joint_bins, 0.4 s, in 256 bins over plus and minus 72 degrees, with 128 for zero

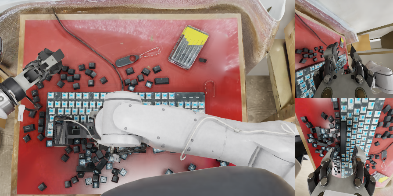R joints -34 -85 14 -85 -46 -9 77, 332 127 71, 8 31 -95, 99 -11 5, 56. L joints 54 -33 -36 -85 -35 -23 -20, 503 201 178, 62 -76 -20, -17 -38 91, 35. Camera 190 18 1005, 22 -2 -97, -11 -99 0

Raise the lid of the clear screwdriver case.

162 119 103 149 175 161 145 187 128 128 128 128 128 128 128 75
